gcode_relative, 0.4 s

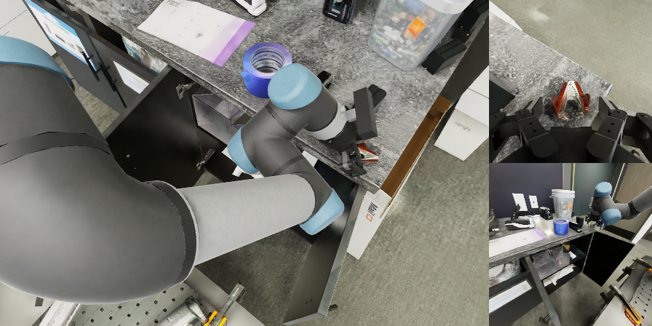R 752 -204 28, 36 -50 -79, -82 -58 0, 72. Camera 319 -217 713, 35 26 -90, 60 -80 0

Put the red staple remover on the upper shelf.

G91 G1 X1.5 Y-2.1 Z-4.4 A0.3 B0.3 C0.0 S32.6
